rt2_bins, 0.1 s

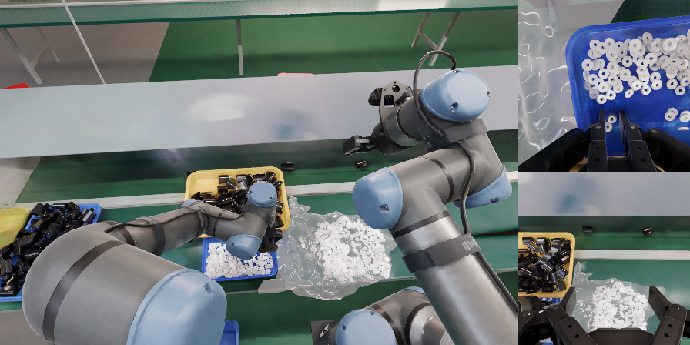R 372 -304 413, 49 2 -87, 3 -100 -1, 88. L 321 -41 23, 0 0 -100, 6 100 0, 19. Camera -89 -11 908, 64 -3 -77, -6 -100 -1

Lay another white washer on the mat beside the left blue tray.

0 128 128 128 128 128 128 0 128 128 128 128 128 128 199
